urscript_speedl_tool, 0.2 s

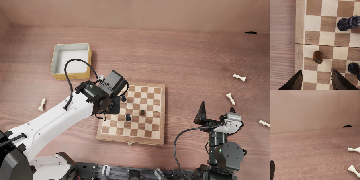R 292 621 222, 19 4 98, 98 7 -19, 96. L -108 699 256, -2 97 25, 100 3 -3, 37. Camera 809, 0 90 43, 100 0 0

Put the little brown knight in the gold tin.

speedl(in_tool([0.000, 0.000, 0.000, 0.00, 0.00, 0.00]), a=5) # right
rq_move(1) # right
speedl(in_tool([-0.006, -0.001, 0.019, 0.00, 0.00, 0.00]), a=5) # left
rq_move(159) # left
